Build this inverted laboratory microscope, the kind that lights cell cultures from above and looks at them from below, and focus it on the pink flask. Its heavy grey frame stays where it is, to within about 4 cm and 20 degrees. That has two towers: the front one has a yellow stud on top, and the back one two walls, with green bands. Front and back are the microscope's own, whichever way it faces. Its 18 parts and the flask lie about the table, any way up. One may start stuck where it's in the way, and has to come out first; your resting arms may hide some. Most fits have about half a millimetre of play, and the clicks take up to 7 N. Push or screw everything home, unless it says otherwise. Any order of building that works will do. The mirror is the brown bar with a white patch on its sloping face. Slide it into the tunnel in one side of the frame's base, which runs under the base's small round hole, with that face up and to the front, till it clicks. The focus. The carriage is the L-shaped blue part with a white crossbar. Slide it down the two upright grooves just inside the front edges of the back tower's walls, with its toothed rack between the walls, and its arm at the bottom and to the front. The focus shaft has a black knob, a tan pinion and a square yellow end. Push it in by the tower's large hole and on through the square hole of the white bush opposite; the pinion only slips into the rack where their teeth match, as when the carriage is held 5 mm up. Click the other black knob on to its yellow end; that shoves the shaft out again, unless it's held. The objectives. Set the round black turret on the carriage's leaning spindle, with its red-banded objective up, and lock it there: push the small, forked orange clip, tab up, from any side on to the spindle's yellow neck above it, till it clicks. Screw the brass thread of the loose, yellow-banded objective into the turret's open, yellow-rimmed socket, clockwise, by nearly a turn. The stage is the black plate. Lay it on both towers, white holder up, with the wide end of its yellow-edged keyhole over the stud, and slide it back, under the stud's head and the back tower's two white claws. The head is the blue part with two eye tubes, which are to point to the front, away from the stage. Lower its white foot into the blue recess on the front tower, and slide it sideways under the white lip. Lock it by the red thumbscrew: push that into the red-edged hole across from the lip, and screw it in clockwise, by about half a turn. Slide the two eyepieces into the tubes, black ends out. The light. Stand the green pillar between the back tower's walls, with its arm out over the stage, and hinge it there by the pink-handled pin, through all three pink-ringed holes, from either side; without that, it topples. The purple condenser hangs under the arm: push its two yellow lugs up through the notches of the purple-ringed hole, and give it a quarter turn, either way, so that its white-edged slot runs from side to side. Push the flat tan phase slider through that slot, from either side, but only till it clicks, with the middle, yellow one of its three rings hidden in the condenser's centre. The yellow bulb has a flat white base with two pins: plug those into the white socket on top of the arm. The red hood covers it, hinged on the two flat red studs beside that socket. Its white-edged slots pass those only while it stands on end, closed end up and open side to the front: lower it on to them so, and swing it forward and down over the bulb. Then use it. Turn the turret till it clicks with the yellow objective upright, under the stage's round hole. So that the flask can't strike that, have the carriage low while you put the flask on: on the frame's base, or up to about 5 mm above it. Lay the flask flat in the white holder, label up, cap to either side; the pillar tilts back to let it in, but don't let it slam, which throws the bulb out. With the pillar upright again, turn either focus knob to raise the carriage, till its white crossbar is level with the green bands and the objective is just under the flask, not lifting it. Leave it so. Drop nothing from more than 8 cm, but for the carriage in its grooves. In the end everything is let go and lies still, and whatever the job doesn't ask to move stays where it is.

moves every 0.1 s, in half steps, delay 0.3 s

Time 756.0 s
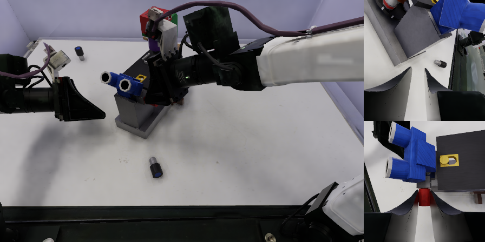C549 R484587340417547529543521588020 L456600340594519528533434433023

R498504504
R498504504
R498504504
R497498503
R497492503498500499490
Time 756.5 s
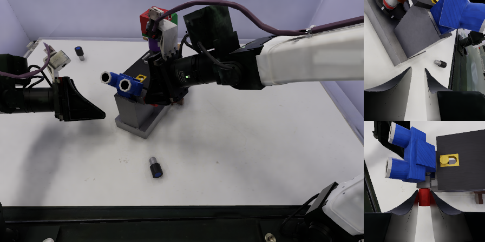C549 R484587340417547529542522588020 L456600340594519528533434433023

R497488503
R497484503501500503490
R497484503
R497484503
R497484503
R497484503
R497484503
R497484503
R497486503
R497486503
R497486503
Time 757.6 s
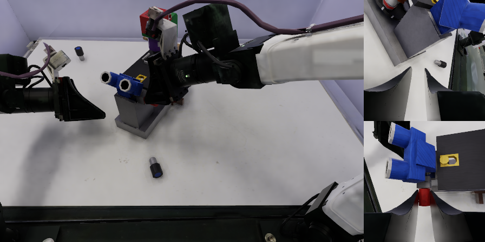C549 R484586339417548528543522588020 L456600340594519528533434433023

R497486503
R497488503
R497488503
R497488503
R497488503
R497488503
R497488503
R497488503
R497488503
R497488503
R497494503499500502490
R498500504497500503490
R498500504489500506490
R498500504483500508490
R497500503477498512490
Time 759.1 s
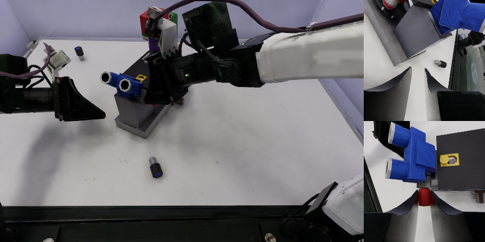C549 R484586339417549528543523587020 L456600340594519528533434433023

R497500501477498514490
R497500501475498513490
R497500501474498515490
R497500501474498515490
R497500501474498515490
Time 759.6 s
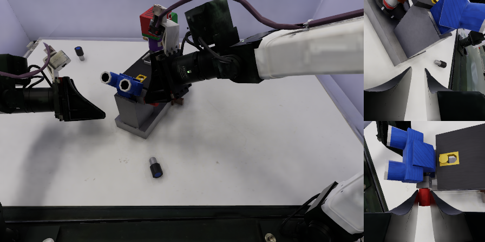C549 R484586340415548523542533584020 L456600340594519528533434433023

R497500501474498515490
R498500499473498517490
R498500499473498517490
R498500499473498517490
R498500499476498516490
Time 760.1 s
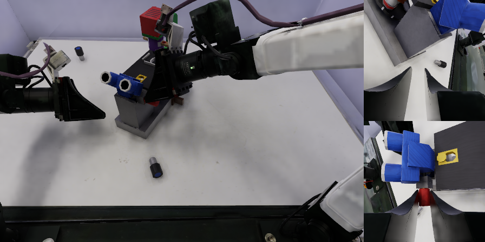C549 R484586340412545517540548578020 L456600340594519528533434433023

R498500499478496516490
R498498499484496513490
R496498498490496509490
R496498498495496507490
R496498498498496506490
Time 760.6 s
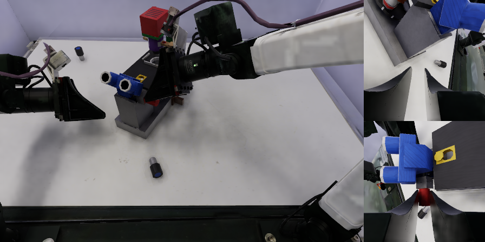C549 R484586340409541511537562569020 L456600340594519528533434433023

R496498498499496506490
R496498498499496506490
R496498498499496506490
hold
hold
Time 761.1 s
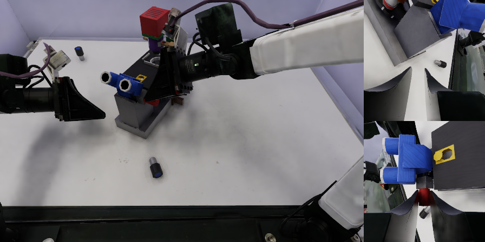C549 R484586340409539510535565567020 L456600340594519528533434433023

hold
hold
hold
R497502501501500498514
R498506504497500497512
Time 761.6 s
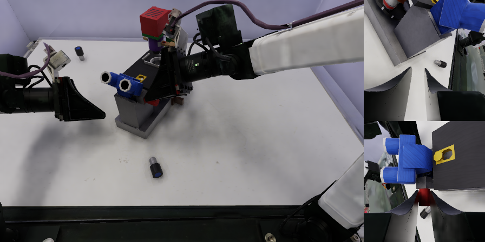C549 R484586340408538509534566567020 L456600340594519528533434433023

R498508504498500495511
R505520504494502489500
R505522504503504484500
R505520504511504481500
R505520504524506474500
R508520508538508468500
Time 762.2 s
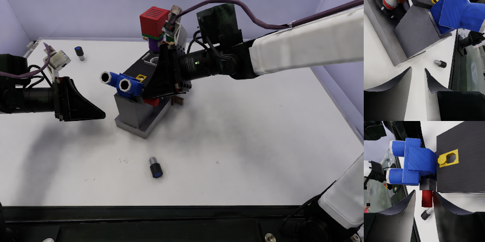C549 R483585340407535508531566568031 L456600340594519528533434433023

R508518506548510464500
R509518508554510460500
R514520508555510458500
R516526503553510458500
R524536500548512455500
